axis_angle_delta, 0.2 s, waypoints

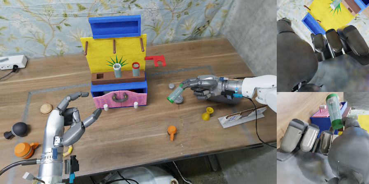R 502 -240 208, -7 99 -13, -58 7 81, 24, tips -52 -143 235, -51 -178 235, -22 -139 139, -2 -145 133, 13 -153 127. L 394 102 356, 45 -89 -11, 89 45 -3, 56, tips -58 138 219, -59 207 220, -21 150 135, -3 156 125, 14 163 110. Camera 108 26 793, 57 -12 -82, -20 -98 0

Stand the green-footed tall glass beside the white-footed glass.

right position: -1.0 3.0 0.7; rotation: 0.86 0.51 -0.11 9.3; gripper: 0.0
left position: -0.7 0.7 -1.2; rotation: -0.03 -0.47 -0.88 2.2; gripper: 5.9; thumb: 0.0 0.0 0.0; index: 0.0 0.0 0.0; ring: 0.0 0.0 0.0
